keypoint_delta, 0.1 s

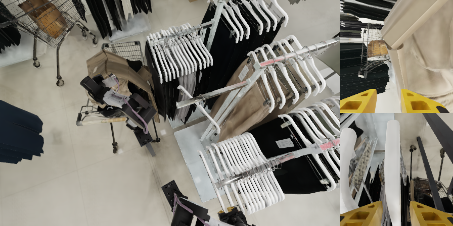R 252 935 -118, -11 94 33, -95 1 -32, 26. L -397 917 565, -24 49 84, 32 85 -41, 23. Camera 2122, 0 93 36, 100 0 0

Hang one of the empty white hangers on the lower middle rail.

R502504502489501500498499501 L502477479508502501507494505
